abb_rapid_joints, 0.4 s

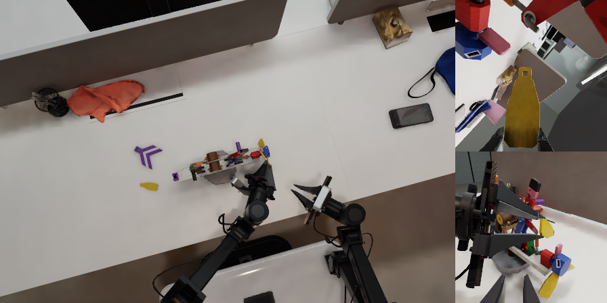R joints -9 54 15 36 -55 -4, 285 -202 204, 69 72 -6, 72 -69 0, 16. L joints -56 112 75 22 -23 -130, 380 -134 200, 82 -52 -25, 49 39 78, 27. Camera 277 27 1353, 16 -4 -99, -26 -97 0
T_ROB_R: MoveAbsJ [-9.1,54.2,15.1,36.1,-54.7,-3.5], vmax, fine, tool0;
T_ROB_R: g_MoveTo 16.0;
T_ROB_L: MoveAbsJ [-56.4,111.6,75.5,22.1,-23.1,-130.2], vmax, fine, tool0;
T_ROB_L: g_MoveTo 26.8;

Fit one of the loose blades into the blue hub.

T_ROB_R: g_MoveTo 16.8;
T_ROB_L: MoveAbsJ [-58.5,115.7,72.5,29.2,-23.0,-146.2], vmax, fine, tool0;
T_ROB_L: g_MoveTo 0.0;
